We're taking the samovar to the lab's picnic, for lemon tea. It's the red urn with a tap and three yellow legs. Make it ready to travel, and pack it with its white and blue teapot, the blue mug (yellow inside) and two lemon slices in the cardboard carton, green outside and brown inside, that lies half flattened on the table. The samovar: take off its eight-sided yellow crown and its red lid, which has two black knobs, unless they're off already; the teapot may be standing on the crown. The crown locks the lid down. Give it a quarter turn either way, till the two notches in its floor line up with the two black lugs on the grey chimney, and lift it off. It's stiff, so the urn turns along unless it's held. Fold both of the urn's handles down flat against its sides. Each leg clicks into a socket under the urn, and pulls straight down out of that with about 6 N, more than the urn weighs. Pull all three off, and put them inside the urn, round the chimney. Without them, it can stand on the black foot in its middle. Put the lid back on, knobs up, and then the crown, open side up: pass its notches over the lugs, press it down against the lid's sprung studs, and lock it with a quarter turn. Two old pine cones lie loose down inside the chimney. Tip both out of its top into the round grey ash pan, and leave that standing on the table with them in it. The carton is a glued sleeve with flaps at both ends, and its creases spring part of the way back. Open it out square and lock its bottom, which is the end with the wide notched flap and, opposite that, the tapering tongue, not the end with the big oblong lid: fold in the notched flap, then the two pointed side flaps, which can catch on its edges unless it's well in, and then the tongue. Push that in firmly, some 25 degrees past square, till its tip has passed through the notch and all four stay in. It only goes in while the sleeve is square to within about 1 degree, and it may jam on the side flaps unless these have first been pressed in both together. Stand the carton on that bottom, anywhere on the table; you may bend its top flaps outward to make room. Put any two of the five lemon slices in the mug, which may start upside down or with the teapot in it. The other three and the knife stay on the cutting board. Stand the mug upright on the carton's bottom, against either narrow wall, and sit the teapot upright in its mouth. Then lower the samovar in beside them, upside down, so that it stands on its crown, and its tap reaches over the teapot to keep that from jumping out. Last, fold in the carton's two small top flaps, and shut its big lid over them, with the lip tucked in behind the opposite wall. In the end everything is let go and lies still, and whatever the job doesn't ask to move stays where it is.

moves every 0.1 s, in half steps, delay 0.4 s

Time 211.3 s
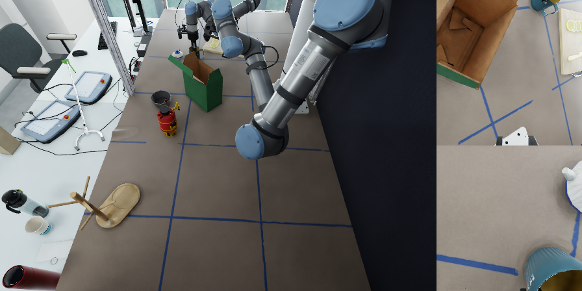C555 R461732612500600500487500599012 L519661504517587547530450581030

hold
hold
hold
hold
hold
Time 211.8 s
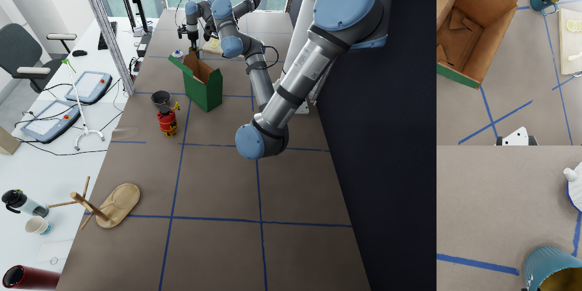C555 R461731612500600500487500599011 L519661504517587547530450581030

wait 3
R500472500
R500442500
R529412475500484500490
R558390450498470500490
R601410414498450500490
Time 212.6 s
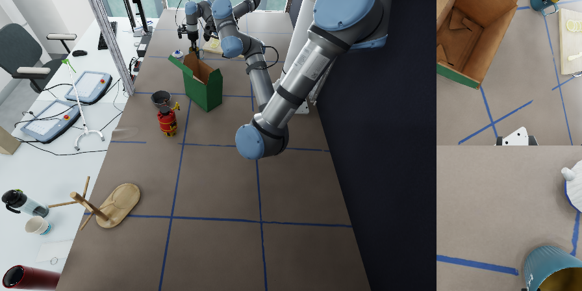C555 R461731612500600500488500599010 L519661504517587547530450581030

R635434386498434500490
R661462365500422500490
R674480355500416500490
R680490348500412500490
R684494346500412500490
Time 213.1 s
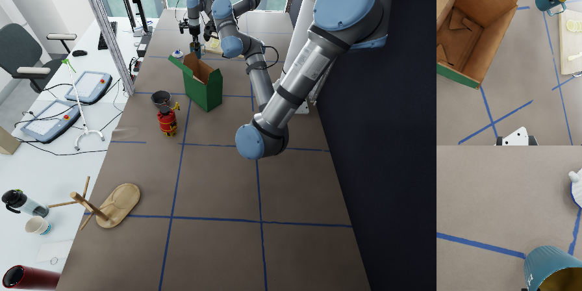C555 R467720607500600500479500598010 L519661504517587547530450581030

R686496346500410500490
R686496346500410500490
R686496344500410500490
R686494342498410500490
R662522361498422500490
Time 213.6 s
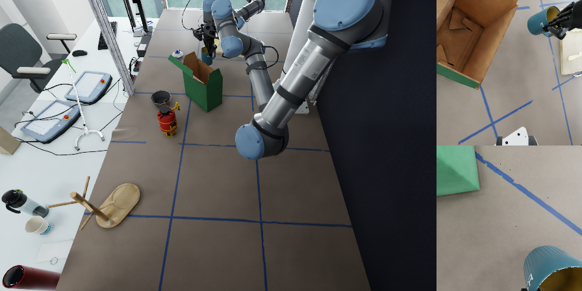C555 R492716586500600500440500580010 L519661504517587547530450581030

R641548380498432500490
R599570418500454500490
R562582445500470500490
R535578469500484500490
R517570483500490500490
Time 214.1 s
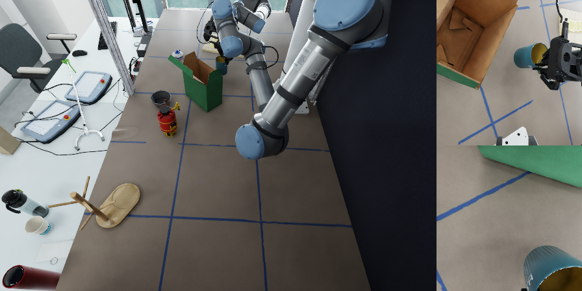C555 R519717563500600500411500546010 L519661504517587547530450581030

R510550492
R506532496
R504518498
R502510498
R502506498500500500520
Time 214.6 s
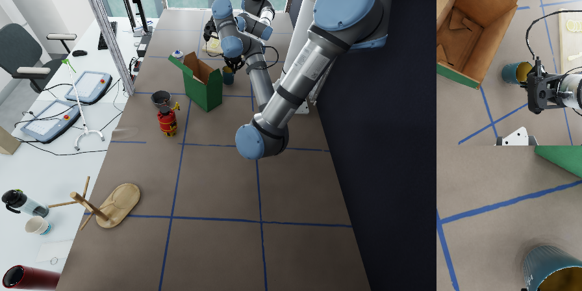C555 R528727555500600500405500532010 L519661504517587547530450581030

R502504498500500500520
R502502498500500500520
R502500500498500500520
R500500500498500500519
hold
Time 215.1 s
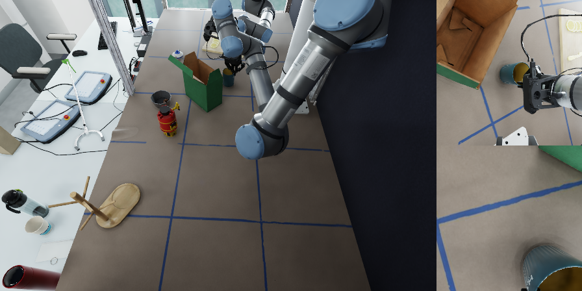C555 R529730555500600501405500531010 L519661504517587547530450581030

hold
hold
hold
hold
hold
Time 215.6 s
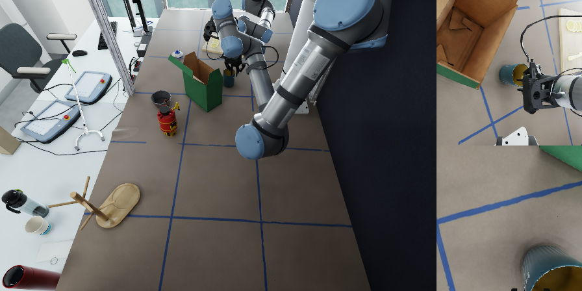C555 R529731555500600500405500531030 L519661504517587547530450581030

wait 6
R500478500
R500456500
R498420508502500500540
R497394516502498500540
R483410571500498500540
R471436621500498500540
R459466668500498500537
R452488698500498500522
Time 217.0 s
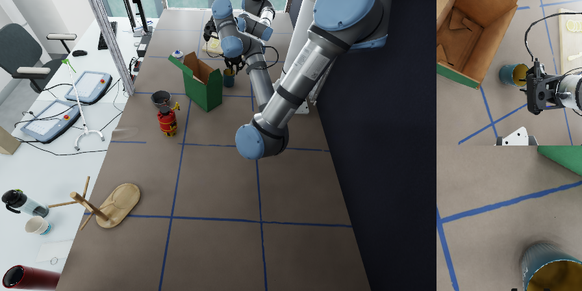C555 R529726555500600500405500531030 L519661504517587547530450581030

R449500712500498500507
R447506720500498500505
R447508724
R447510726
R447510726
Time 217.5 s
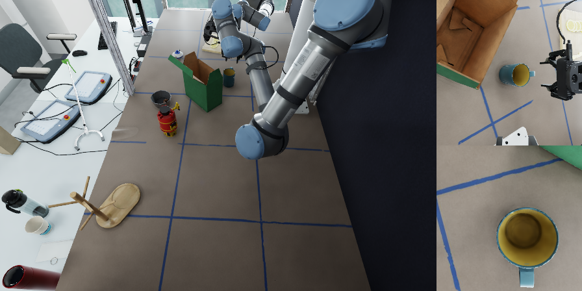C555 R524717574500600501405500530071 L519661504517587547530450581030

R447510726
R445512726500498500500
R445512728
R445512728
R447514728
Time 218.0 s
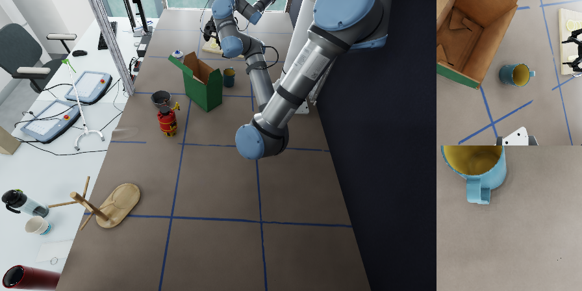C555 R515719607500600501404500529075 L519661504517587547530450581030

R447514728498498500500
R447514728
R453512710
R458510690
R468508649
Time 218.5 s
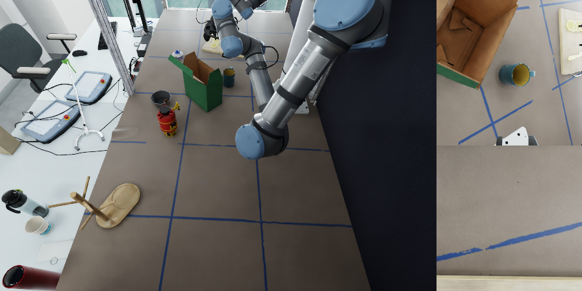C555 R507720641500600501404500529075 L519661504517587547530450581030

R475506613
R485506575
R492504544
R497502524
R498502512
